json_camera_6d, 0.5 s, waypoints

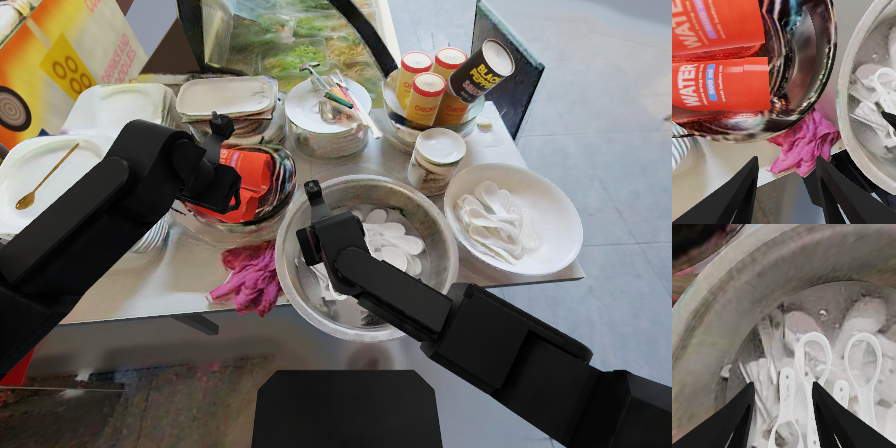R -23 38 599, -14 13 98, 94 -30 17, 45. L -195 -42 519, 10 28 96, 94 29 -18, 45. Base. Camera 638, -1 -50 -87
{"right": {"position": [-0.023, 0.038, 0.599], "rotation": [-0.319, -0.944, 0.082, 0.937, -0.301, 0.175], "gripper": 0.045}, "left": {"position": [-0.195, -0.042, 0.519], "rotation": [0.329, -0.915, 0.232, 0.939, 0.293, -0.178], "gripper": 0.045}, "base": [0.000, 0.000, 0.000]}

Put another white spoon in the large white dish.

{"right": {"position": [-0.026, 0.033, 0.605], "rotation": [-0.320, -0.946, 0.046, 0.935, -0.308, 0.177], "gripper": 0.046}, "left": {"position": [-0.195, -0.042, 0.519], "rotation": [0.329, -0.915, 0.234, 0.940, 0.293, -0.177], "gripper": 0.045}, "base": [0.000, 0.000, 0.000]}
